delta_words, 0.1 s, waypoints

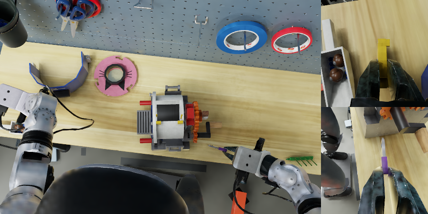R 171 743 60, -69 63 36, 30 -21 93, 6. L -370 768 187, -60 77 20, 31 0 95, 10. Camera 811, 0 97 23, 100 0 0

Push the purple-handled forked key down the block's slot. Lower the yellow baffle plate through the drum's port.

R left 21 up 22 near 4 tipaway 11 ccw 18 tipright 11 close 6 L right 1 ccw 1 tipright 1 close 10
